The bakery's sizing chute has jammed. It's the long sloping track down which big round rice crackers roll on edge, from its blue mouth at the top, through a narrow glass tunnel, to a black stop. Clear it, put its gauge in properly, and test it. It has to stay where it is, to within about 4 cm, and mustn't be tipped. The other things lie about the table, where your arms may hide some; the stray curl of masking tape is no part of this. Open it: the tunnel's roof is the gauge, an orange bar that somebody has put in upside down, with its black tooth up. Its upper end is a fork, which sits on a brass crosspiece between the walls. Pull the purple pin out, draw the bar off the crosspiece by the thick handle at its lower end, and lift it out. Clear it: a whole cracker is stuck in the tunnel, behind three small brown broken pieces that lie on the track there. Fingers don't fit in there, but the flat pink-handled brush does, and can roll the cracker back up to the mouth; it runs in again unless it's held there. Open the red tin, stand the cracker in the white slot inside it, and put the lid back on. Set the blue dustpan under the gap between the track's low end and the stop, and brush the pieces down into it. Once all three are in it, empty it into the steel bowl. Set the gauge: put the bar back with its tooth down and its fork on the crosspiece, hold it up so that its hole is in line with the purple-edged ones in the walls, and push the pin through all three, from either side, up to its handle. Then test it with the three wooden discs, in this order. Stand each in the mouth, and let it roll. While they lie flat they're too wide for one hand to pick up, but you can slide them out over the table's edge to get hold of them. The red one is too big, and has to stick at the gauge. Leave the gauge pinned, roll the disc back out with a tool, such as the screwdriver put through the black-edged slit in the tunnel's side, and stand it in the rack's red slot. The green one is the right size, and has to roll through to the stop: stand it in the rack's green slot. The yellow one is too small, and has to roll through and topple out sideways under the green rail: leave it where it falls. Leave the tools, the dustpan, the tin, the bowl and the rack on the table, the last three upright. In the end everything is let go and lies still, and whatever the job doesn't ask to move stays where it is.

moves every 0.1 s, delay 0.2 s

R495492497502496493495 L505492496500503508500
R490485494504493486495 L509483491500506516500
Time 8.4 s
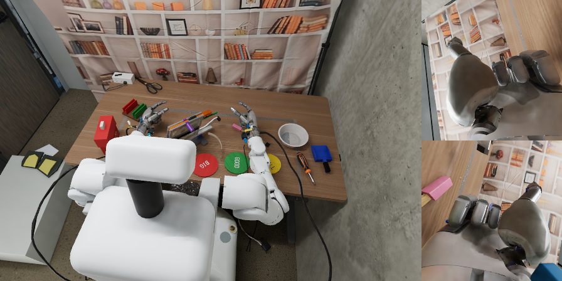C553 R531738486415496553454458422095e557718340 L438743491596494528477540589095e384718356

R488479493505491483493 L509474488501507519492
R485478493505491483500 L508476487501507520492
R485479493506491483494 L509477486501508520493
R485479493506491483500 L508475486501508520500
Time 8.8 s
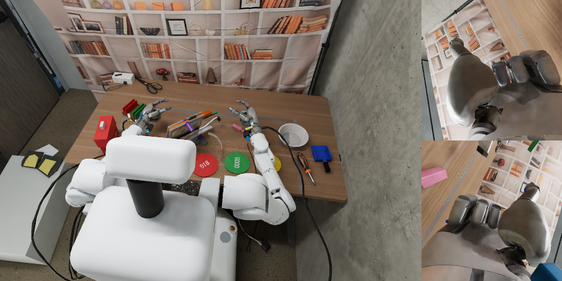C553 R527732483411513544455473415086e563715339 L442736487597517519476536590088e374713355

R486480493505491483494 L508473485502507520495
R486480493505491483495 L508471485502507520500
R485482492505491483493 L508472483502508520494
R485484492505490483500 L508471483503508520500
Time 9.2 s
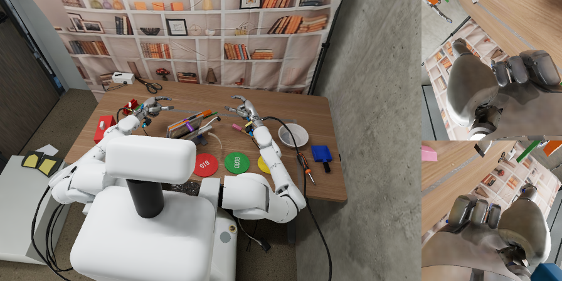C553 R522725480412532534461490408077e570709340 L447728481590542509476530592081e363703356

R486485493505490483494 L507471482503508520494
R486485493505491483500 L508472481502508519500
R486486493506491483494 L509473480502508519494
R485487493505491483500 L509473480503508519500
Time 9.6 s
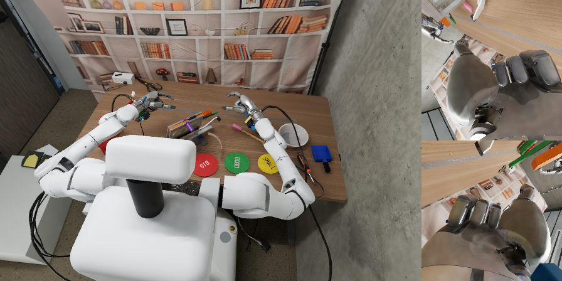C553 R517720477418551526473505404067e576703341 L450719473576565501479523595072e357692360

R486488492505491484495 L509472479503509519494
R486487492505491483500 L509472479503509519500
R486489492505491483495 L509472480504509519493
R485488493506491483500 L510472480504510518495
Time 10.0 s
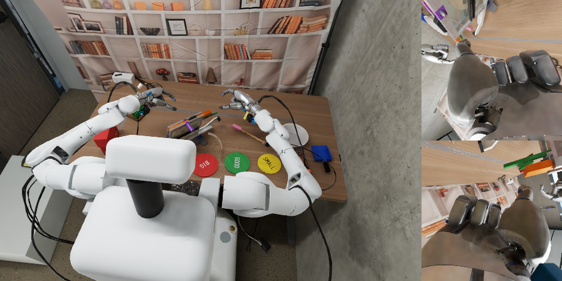C553 R513716474430568521488517402059e580697344 L453712463555583493485518597063e354681367

R486490493506491483494 L511474480503511517494
R486490492505490483500 L511475481503511517500
R486490492505490483500 L511478481504511517494
R485490492505491483500 L513479481504512516500
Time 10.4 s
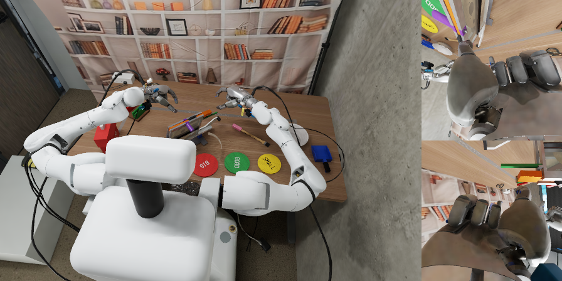C553 R508713471446582518505525403050e582692347 L456705454531594488495514599053e356671376

R485493492505491483500 L514482481504513516500
R485494492505491483500 L514483483504513515500
R486495492505491483496 L514487484503514515500
R485495492506490483500 L514490485504515514500
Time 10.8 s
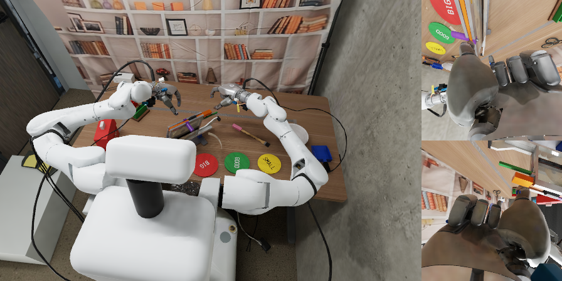C553 R503711468466592519523528407050e583687352 L460701446507599488509512599049e360661385

R484496492506490483500 L515493486504516513495
R484498491505490484500 L514496487504516513495
R484499491505490484500 L514499489504516513500
R485500491505491483500 L515501490504516512500
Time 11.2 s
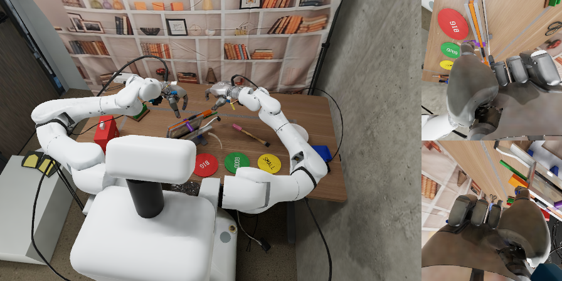C553 R498710465486596523542527413046e582683358 L465699439485599493528512595044e365655391

R484500491505491483500 L515504491504517511500
R484500491505490483500 L515506492504517510500
R490499494503494490500 L515508494505517510500
R495498497501498497500 L515509495505517509500e512487509
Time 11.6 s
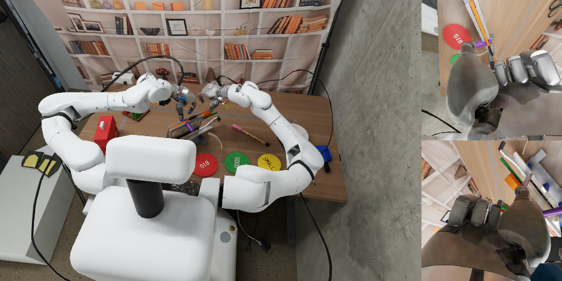C553 R493711462507595529558520421046e580681363 L471701435469595503548513587044e370651396

L514510496505516508500e511487508
L510507498505513507500
L509506499504511505500
L506504500502506503500
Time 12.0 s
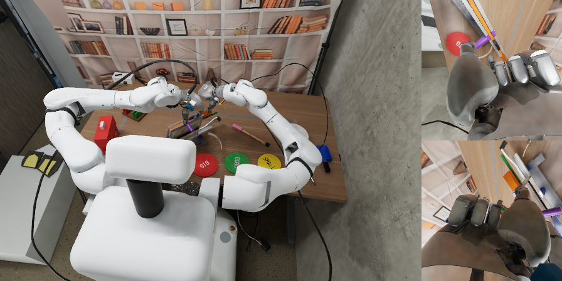C553 R492710461508595530560520422046e579680365 L476705433460590518565514575044e374649399

L504504500502505502500
L505504500502506503500
L506505499502507503500e505494503
L506504500502507503500
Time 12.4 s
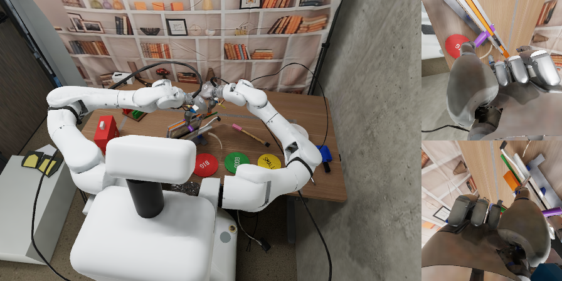C553 R492710461508595530560520422046e579680365 L478707433458588524571515569044e376648400

L505504500503507503500
L504503501502504502500
L502502500
hold
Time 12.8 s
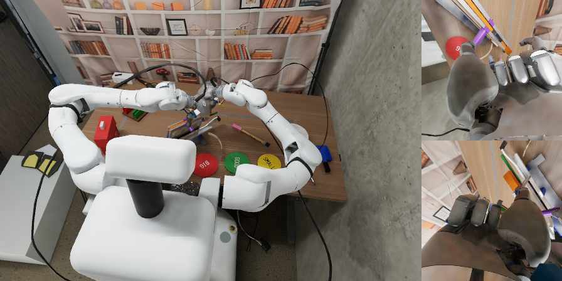C553 R492710461508595530560520422046e579680365 L480708433458585530576515563044e377647401

hold
hold
R500510501 L496508502
R501519502 L492517503
R501528503 L487524504
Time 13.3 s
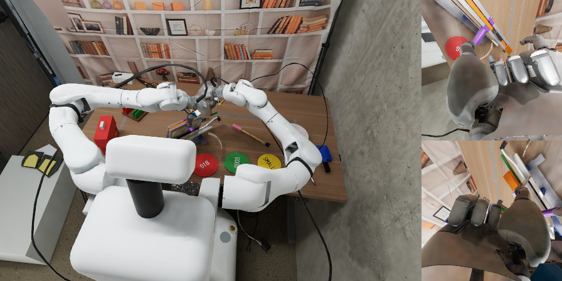C553 R492711462509595531560520422046e579681365 L480709433458585531576515563044e377647401

R501531504499499500500 L486526505
R501528504 L487524506
R501525504 L488522506
R500515502 L492514504
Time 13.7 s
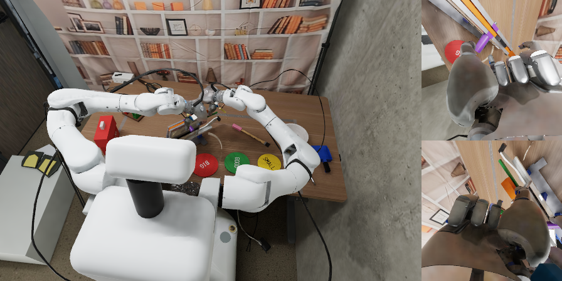C553 R493721464509595531560520423046e578683364 L476718435458585531576515563044e374651399

R499507499 L496506501
R499502499499499501460 L499501500500500500460
R499501499499499501460 L499500500500500500460
R499501500500500500485 L500500501500500500488
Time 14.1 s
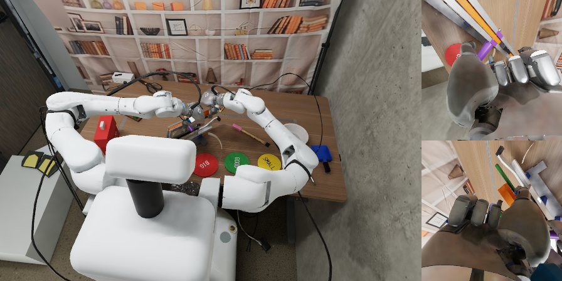C553 R493724465509595530560519423017e577684364 L474721436457585530576516563015e372652398

R499501500500500500485 L500500501500500500488
R499501500500500500485 L500500501500500500488
L503501497
L506502493
L510503488
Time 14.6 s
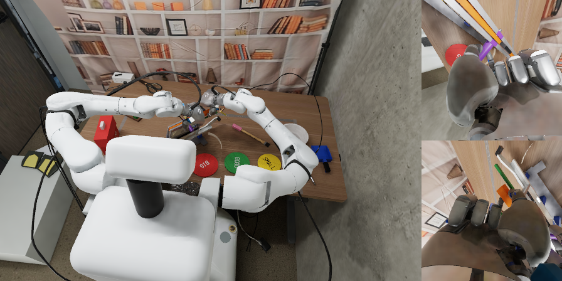C553 R493724465509595530560519423017e577684364 L474721436457585530576516563014e373653398

L513504484
L518506476
L522507471499504499490
L514505481
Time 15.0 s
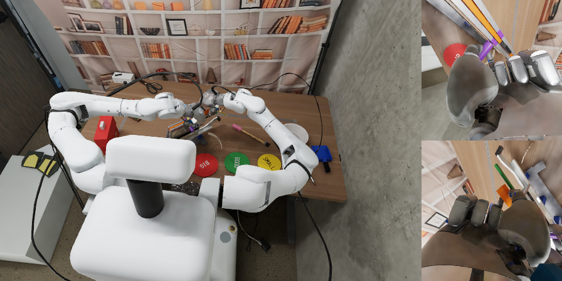C553 R493725465509595530560519423017e577684364 L477722433456585530575516564014e375654400

L505502492
L501501498
L502494498
L502488497
